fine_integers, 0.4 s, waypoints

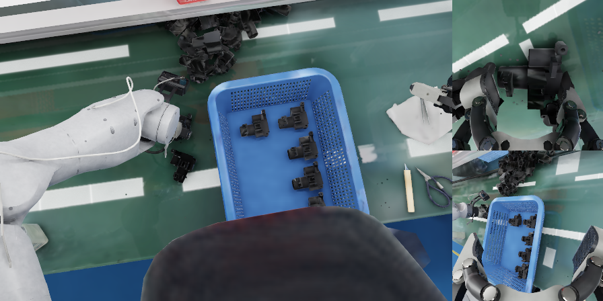R 391 -378 320, 69 49 -53, 19 -83 -52, 121. L 450 112 12, 15 -7 -99, -45 -89 0, 75. Camera 189 14 1007, 19 -3 -98, -14 -99 0
39128,-37754,32010,-23373,553,-10345,12060,44968,11153,1207,30129,-7172,2524,7467

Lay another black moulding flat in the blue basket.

39128,-37752,32018,-23387,545,-10344,12060,44931,11029,6006,30106,-6985,2495,3355
